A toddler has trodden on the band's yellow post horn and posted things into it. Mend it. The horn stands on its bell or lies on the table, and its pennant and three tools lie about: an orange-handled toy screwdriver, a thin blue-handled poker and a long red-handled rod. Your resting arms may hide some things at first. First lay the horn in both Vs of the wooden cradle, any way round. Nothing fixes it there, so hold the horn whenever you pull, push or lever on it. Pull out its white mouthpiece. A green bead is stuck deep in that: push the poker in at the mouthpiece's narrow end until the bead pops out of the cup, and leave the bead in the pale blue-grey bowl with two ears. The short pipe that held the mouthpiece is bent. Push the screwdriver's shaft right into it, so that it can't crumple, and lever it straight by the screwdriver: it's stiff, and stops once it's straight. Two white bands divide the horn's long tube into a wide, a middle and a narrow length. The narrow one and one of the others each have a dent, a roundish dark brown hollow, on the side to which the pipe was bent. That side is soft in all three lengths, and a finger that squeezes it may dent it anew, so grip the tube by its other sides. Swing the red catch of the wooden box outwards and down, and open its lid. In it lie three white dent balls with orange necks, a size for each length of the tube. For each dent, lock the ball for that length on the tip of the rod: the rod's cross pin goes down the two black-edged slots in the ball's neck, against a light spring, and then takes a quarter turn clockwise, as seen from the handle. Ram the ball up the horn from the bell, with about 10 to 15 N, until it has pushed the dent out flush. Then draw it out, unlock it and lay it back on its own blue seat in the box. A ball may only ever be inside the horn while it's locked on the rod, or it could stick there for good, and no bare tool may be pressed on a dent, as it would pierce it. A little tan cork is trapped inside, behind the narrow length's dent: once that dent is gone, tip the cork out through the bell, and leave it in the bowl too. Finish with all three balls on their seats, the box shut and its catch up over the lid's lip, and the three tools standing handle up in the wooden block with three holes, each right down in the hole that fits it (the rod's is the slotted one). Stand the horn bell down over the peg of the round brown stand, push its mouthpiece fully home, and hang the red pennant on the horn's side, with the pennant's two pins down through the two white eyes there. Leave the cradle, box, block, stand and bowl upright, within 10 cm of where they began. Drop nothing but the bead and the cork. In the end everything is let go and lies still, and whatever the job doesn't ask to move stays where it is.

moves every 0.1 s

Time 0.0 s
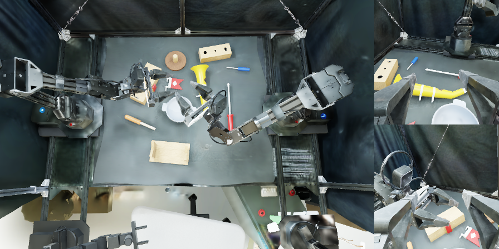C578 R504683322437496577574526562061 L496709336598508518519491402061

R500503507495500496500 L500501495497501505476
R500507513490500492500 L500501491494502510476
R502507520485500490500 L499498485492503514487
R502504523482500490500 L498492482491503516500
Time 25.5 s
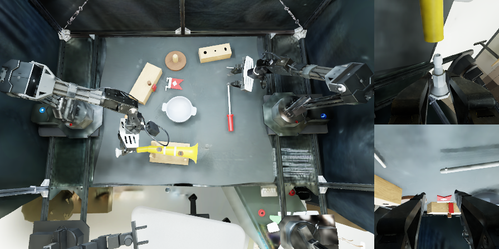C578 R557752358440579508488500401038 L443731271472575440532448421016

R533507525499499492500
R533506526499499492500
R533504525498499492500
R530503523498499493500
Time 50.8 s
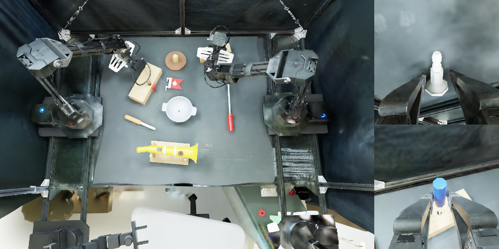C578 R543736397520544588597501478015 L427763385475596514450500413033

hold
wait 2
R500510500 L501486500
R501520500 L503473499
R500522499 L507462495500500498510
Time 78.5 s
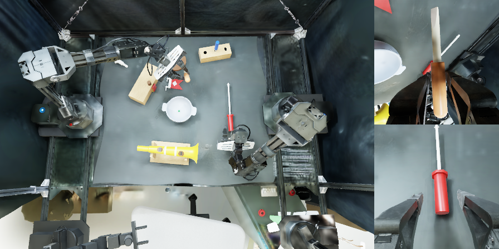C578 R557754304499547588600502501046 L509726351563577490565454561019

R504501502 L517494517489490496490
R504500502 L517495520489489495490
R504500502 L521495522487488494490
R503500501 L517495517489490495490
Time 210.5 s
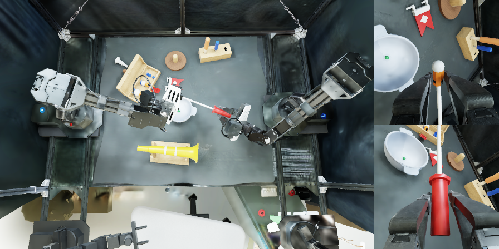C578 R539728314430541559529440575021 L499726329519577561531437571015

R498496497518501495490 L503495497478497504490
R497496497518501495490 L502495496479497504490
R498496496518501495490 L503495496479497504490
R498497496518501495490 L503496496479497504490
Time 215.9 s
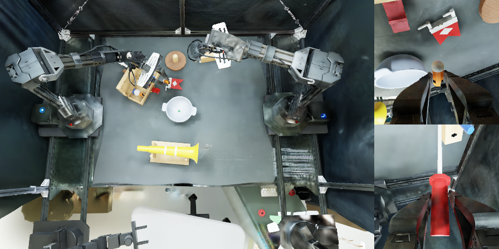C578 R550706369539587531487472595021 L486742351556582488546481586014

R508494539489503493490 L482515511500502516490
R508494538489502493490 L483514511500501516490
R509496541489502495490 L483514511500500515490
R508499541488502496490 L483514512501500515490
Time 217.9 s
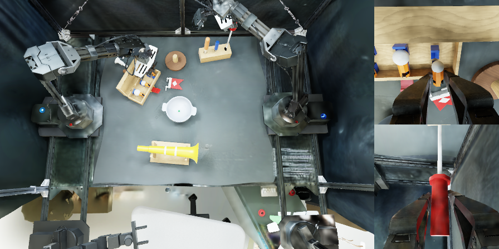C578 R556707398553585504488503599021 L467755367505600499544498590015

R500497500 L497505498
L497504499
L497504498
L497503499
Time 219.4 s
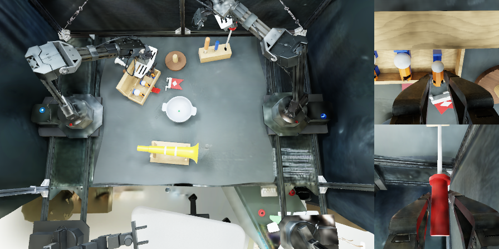C578 R556707398552585505486503599021 L466756366503600499544500590015

R500507500 L500507498
R501504499 L501508499
R501504499 L500509500
R502504499 L501509499
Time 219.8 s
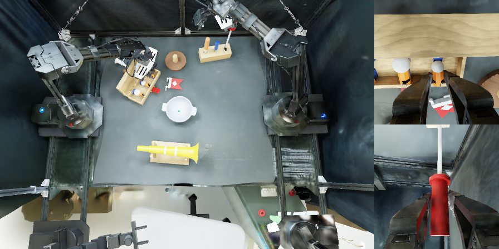C578 R556708398552585505485503599021 L466759366503600499544500590015

R501503499 L501506498
R501502499 L501503499
L500502499
L500502499
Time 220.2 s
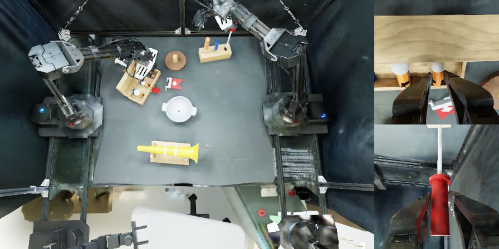C578 R556708398552585504485504599021 L466760366503600499544499590015

L500502499499502500514
L500502499499502500514
L501500499500501500512
hold
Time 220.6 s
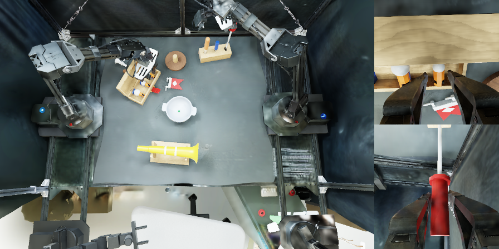C578 R556708398552585504485504599021 L466760366503600498546500589028

hold
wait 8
R499502500 L500485500
R499504499500501500490 L500471501499500499500
R500505500 L495459505498502494507
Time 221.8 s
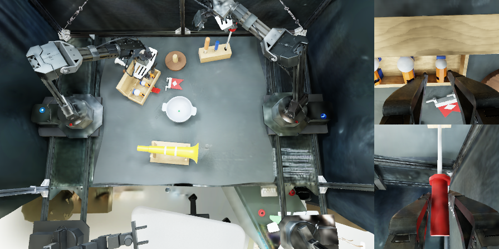C578 R556709398552585504485504599021 L465756365503600497547502588029

R500506500 L491455510496503489507
R500505500 L488462512496502489500
R500505499 L481467509495501489500
R499504499 L477468505494502487500
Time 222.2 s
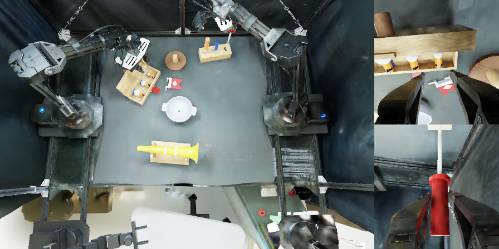C578 R556711398552585504485505599021 L460743368515598491551500586034

R500503500 L475468505493501486500
R499504500 L469474505492498485500
R500505500 L465481503491497484500
R500504500 L471488502493497487500
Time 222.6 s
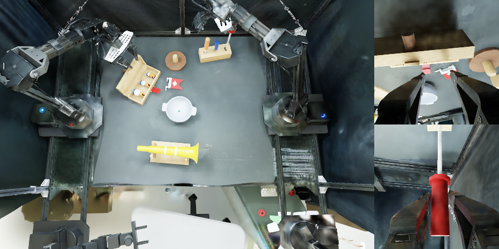C578 R556712398552585504485505599021 L449735370531593482551499586034

R500502499 L474494500492497485500
L475499497491498483500
L482500498493498487500
L485504498493497488500
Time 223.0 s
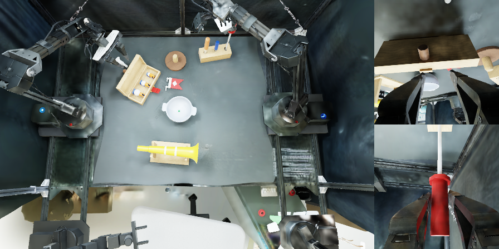C578 R556712398552585504485505599021 L441735370546585475550498586034

L489506495493498488500
L488508496492498488500
L490507498493497491500
L494507498494498493500
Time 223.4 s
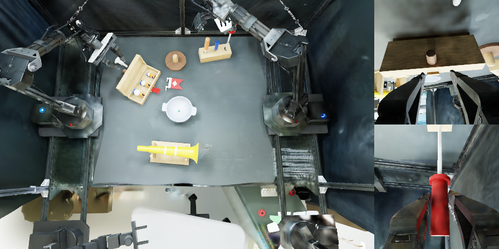C578 R556712398552585504486504599021 L437737369556577471549497587034

L496507498496498494500
L496507497496498495500
L495507497496498495500
L495507498496498495500
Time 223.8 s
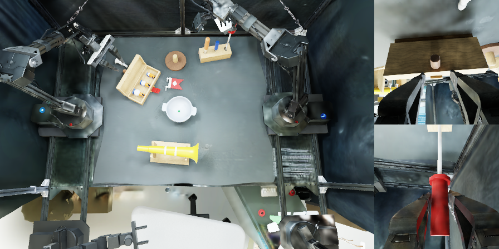C578 R556712398552585504486504599021 L435740368560573469548498588034

L495507498496498495500
L498505498496499497500
L500502499497499498500
hold
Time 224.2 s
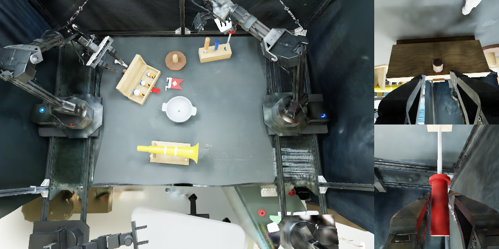C578 R556712398552585504486504599021 L434741368563571467548499588034

hold
hold
hold
hold
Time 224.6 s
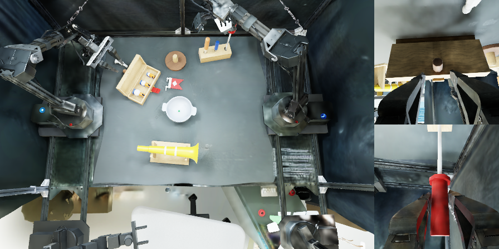C578 R556712398552585504486504599021 L434741368563570467547499588034

hold
hold
hold
R499510500 L507510496
R499519500 L515519491
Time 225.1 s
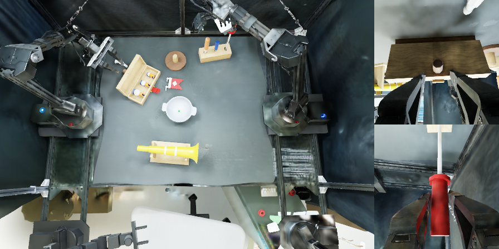C578 R556714398552585504486504599021 L435743367564569467546499589034

R500521500 L516519490
R500518500 L514514491
R500511500 L508508495
R500507500 L504503497
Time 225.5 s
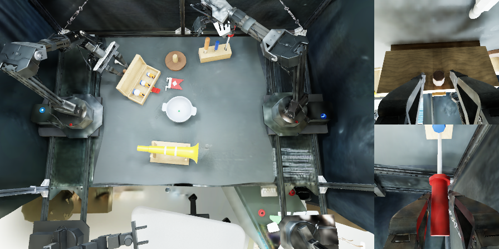C578 R556718398552585504486504599021 L439747365564570467546499589034

R500504499500499500519 L502501499
R500502500500500500519 L502501498
R500501500500500500516 L502500498
L502500498
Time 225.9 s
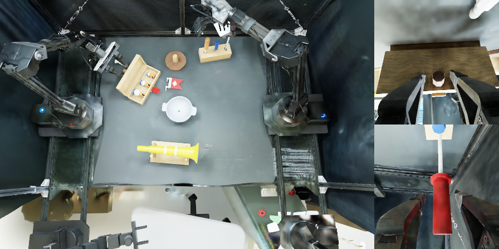C578 R556719398552585504486504599039 L439747365564570467547499589034

hold
hold
hold
hold
hold
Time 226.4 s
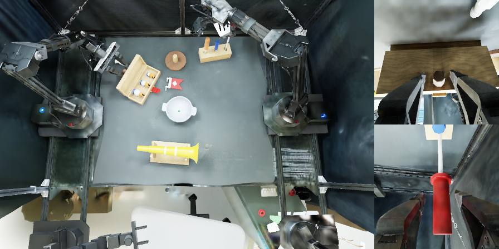C578 R556719398552585504486504599039 L439747365564570467547499588034

R496487499 L500500500500499500466
R492473499 L500500500500500500466
R484464495500500501520 L500499500500500500480
R478466491499499501520 L500499500500500500486
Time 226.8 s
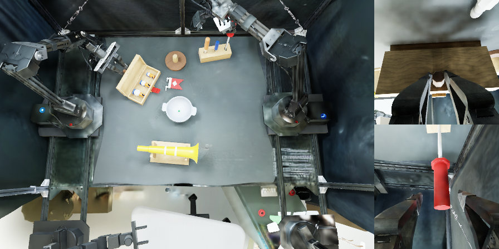C578 R554709398551586504487503599052 L439748365564570467547499588016

R483480492499499500512 L500499500500500500486
R481494484499499501500 L500499500500500500486
R476502476
R471505469499499502500
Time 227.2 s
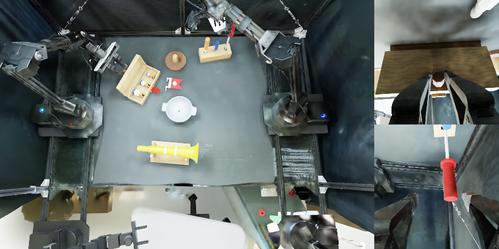C578 R548705392550586503488503599059 L439748365564570467547499588016

R470507464498500503500 L501499499502500504490
R473509463498500503500 L502497499504500507490
R476510463497501502500 L504497499506500509490
R484506473 L503498499504501506490
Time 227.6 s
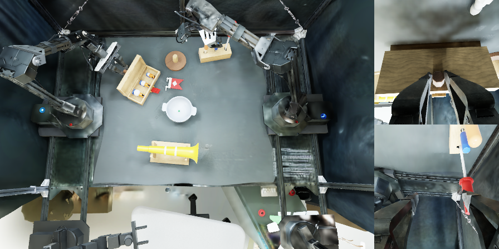C578 R539708380548588501489505599059 L440747364558575470546500589016

R485505472 L503497499505501508490
R485505467498501501500 L504497498506501510490
R481506460498501502500 L506496499507501512490
R486503470 L505498501505501508490
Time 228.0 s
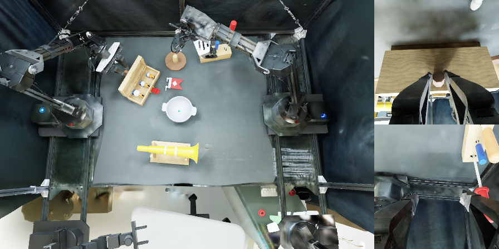C578 R534710369547588498491507599059 L441746363549583474546500589016

R486503471498500502500 L505498501506501508490
R486504468498501502500 L505498501507501510490
R483505461498501502500 L507497500508501512490
R487504469 L505498501506501509490
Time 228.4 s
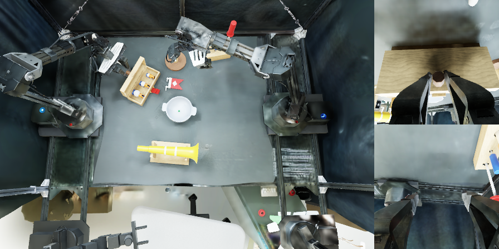C578 R530712359546589496494508599059 L443745362539590480546500589016

R486504469499500502500 L505498501506501509490
R485505467499501503500 L506498501506501510490
R482507461498501503500 L507498500507501512490
R486505470498499502500 L505499501506501509490
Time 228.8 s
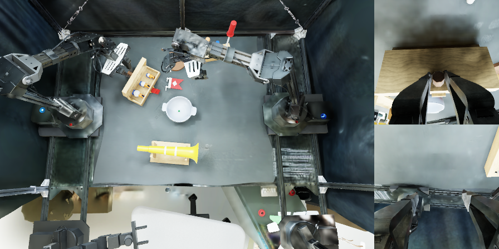C578 R525714349543590494496509600059 L445744361528595485546500589016

R486506470498500503500 L505499501506501509490
R484508468499501503500 L506499501506501510490
R481510462499501503500 L507499500507502512490
R486509470 L506500501506502509490
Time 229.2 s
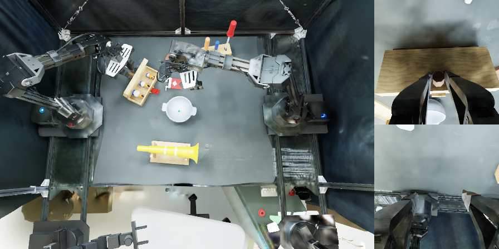C578 R520715338540591493497509600059 L446743360516598491546500589016

R485511470498500502500 L506500501506501509490
R482511469498501504500 L507500502506501510490
R479512462498501504500 L508500501507502512490
R484509469499500503500 L507500502505502509490
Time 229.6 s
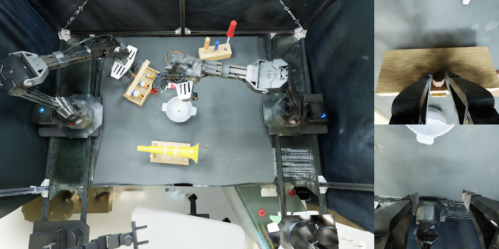C578 R516718328537592491499510599059 L448743359504600498546500589016

R485509469499500503500 L507501502505501509490
R483510467499502504500 L507501501506501510490
R481511461498502504500 L509501501508501512490
R485508468498500503500 L506501501506501509490
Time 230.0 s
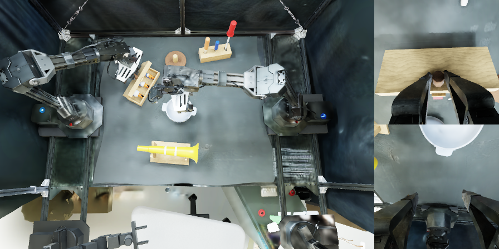C578 R512720319534593489502510599059 L450743358493600503547500588016

R486509468498500503500 L507501501505501509490
R484509466499502504500 L507501501506501510490
R481511460499502505500 L508502501507501512490
R486509468499500504500 L507502502505501509490
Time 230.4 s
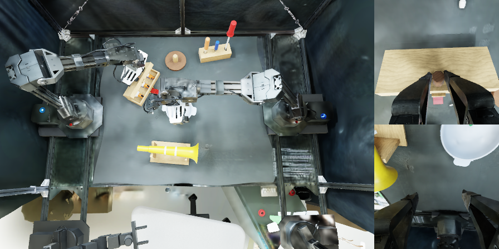C578 R507723307530595488504511599059 L452744357480597510547500588016

R486509467498501504500 L507502502505501509490
R485510465498502505500 L508502502506501510490
R482512460499502506500 L508503501507501512490
R487508468499501505500 L507502502506501508490
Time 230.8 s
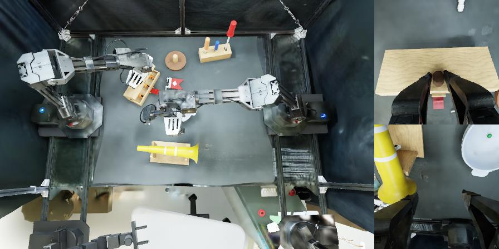C578 R503725297524596486507512599059 L453745356468593516547501588016

R487509467499501504500 L507502502506501509490
R485510466499502505500 L507503501506501510490
R483513459499502506500 L508503501507501512490
R488509467499501505500 L506502502505501508490
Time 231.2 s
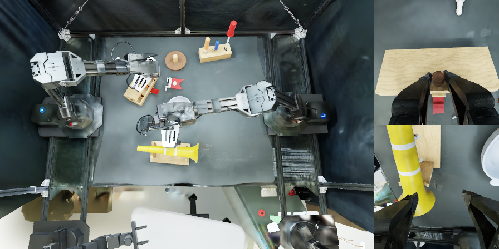C578 R499728286519597486510513599059 L455745355457588522547501588016

R489509467498501505500 L507503502506501511490
R487511465498502505500 L509505501508500515490
R489509472499501504500 L508504502507501512490
R494505481499499503500 L507504501507501512490
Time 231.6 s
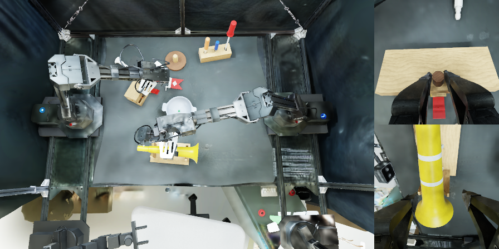C578 R496731277515598484511514598059 L457747354445578528546501589016

R497501491 L508505501508501515490
R497501496 L509508501510501518490
R498501497 L509508500511501519490
R498501497 L508507501509501516490
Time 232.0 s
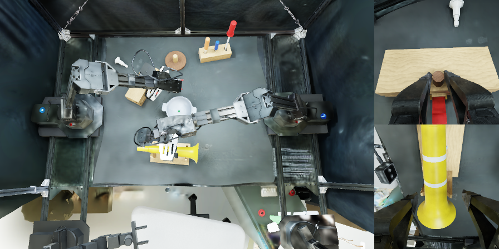C578 R495731276514598484511514598059 L459749353431563535546501589016

R498501497 L507506502507501514490
R499501497 L505503503504501508490
L504501503502501503490
L503499503
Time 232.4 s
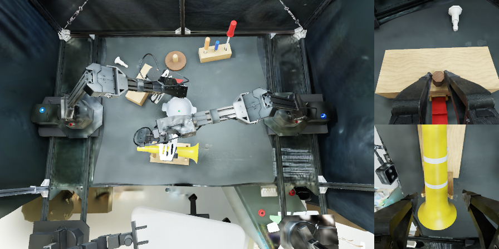C578 R495731276514598484511515598059 L460751353424552539546501589016

L503499503
L503499503
L503499504
L502499503500501499518
L501499503500501500517
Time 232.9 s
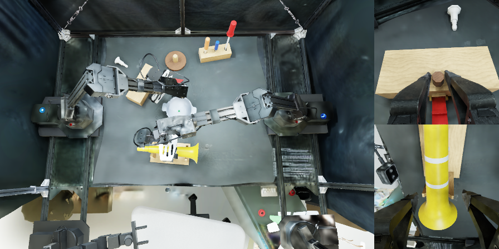C578 R495731276513598484511515598059 L460751353425552540547501588024

L501499502500500500514
hold
hold
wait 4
L510494494
